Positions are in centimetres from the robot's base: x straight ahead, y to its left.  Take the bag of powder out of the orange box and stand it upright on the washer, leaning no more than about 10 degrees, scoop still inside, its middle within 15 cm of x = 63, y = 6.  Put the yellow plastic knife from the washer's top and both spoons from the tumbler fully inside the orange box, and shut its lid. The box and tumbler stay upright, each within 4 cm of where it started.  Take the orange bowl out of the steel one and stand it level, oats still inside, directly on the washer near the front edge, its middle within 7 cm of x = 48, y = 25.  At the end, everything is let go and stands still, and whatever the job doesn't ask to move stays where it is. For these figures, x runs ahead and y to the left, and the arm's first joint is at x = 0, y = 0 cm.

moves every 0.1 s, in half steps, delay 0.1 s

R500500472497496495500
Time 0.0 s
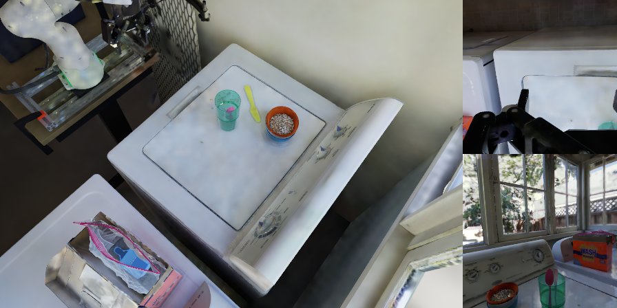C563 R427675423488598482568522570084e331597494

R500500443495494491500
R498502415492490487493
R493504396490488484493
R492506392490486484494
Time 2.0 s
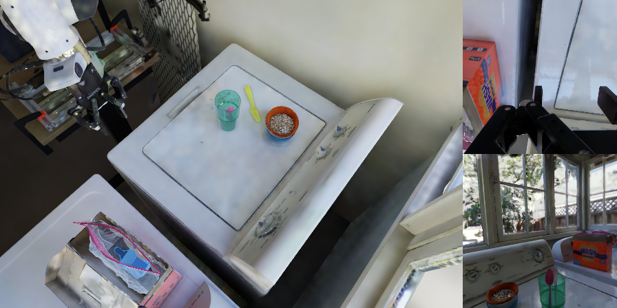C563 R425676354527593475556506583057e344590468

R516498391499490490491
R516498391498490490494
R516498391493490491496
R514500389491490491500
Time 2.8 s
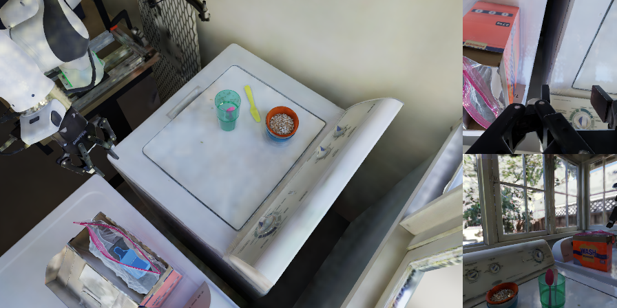C563 R425676327537589474552504586045e358592451

R509498386483494491491
R508498392483494493491
R505498402485494494494
R503498413486496496500
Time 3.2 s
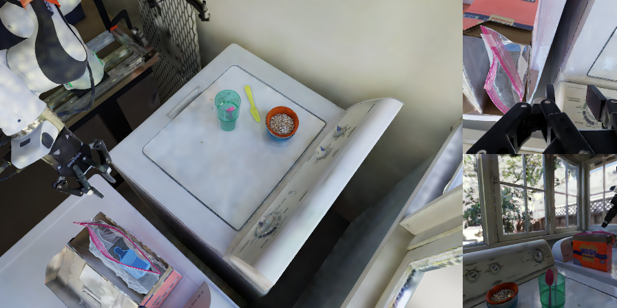C563 R426676313541586469550507586036e365594444

R501498436488496496500
R502496446490496497500
R503496454490496497500
R502494458490498497500
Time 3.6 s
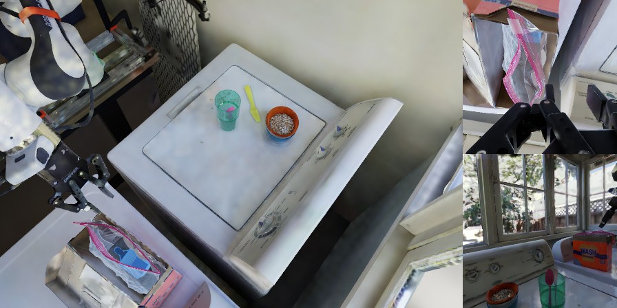C563 R426676306543584467549510587037e369596439

R502496462492498497500
R501496464492498497500
R501496466492498497500
R503496466492498497500
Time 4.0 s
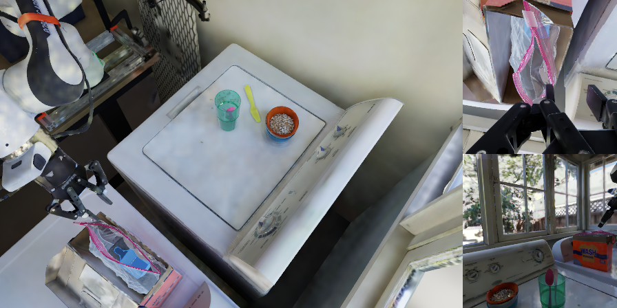C563 R426676302544583465549511586037e370598437

R503496468492498497500
R504496474494498497500
R505496481
R504496486
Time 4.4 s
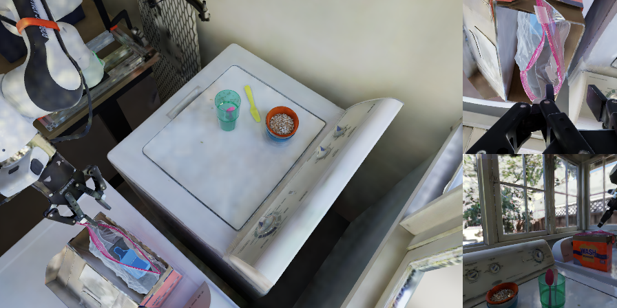C563 R426676300544582464549512586037e371599436

R506496489
R503496490
R503498492
R501498494
